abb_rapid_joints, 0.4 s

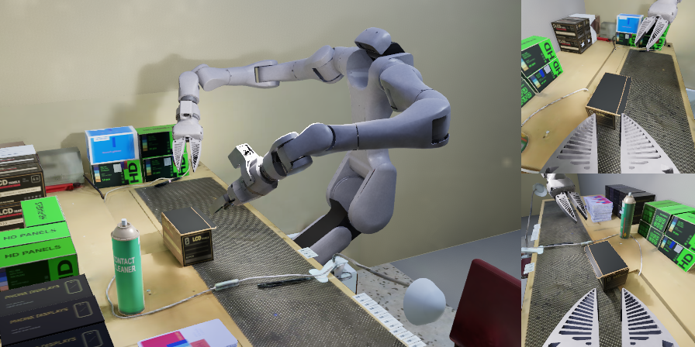R joints -36 -68 -47 -98 42 -30 60, 569 -140 197, 23 73 -64, 96 -29 0, 39. L joints 21 83 70 -103 -56 22 -51, 557 209 196, 32 -70 -64, -91 -42 0, 39. Camera 950 1628 829, -32 -88 -34, -94 34 0
T_ROB_R: MoveAbsJ [-35.5,-67.6,-47.0,-98.0,42.4,-29.8,59.5], vmax, fine, tool0;
T_ROB_R: g_MoveTo 39.0;
T_ROB_L: MoveAbsJ [21.0,83.3,69.6,-102.7,-55.6,21.9,-50.8], vmax, fine, tool0;
T_ROB_L: g_MoveTo 38.7;

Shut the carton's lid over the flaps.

Stop;
